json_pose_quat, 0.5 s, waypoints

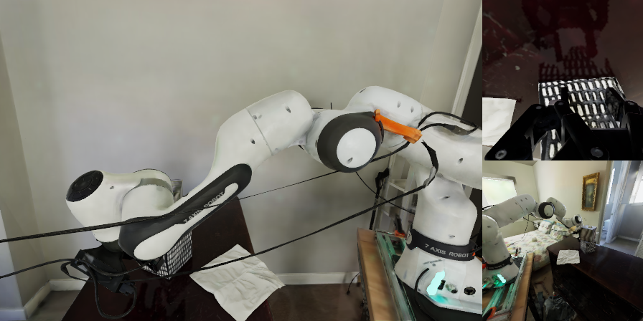R 703 243 42, 8 -49 -87, 100 -2 10, 49. Camera 282 672 507, 34 -90 -26, -93 -37 5
{"arm": {"position": [0.703, 0.243, 0.042], "rotation": [0.208, 0.699, 0.669, -0.145], "gripper": 0.049}}

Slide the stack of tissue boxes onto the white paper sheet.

{"arm": {"position": [0.705, 0.193, 0.034], "rotation": [0.200, 0.779, 0.578, -0.141]}}
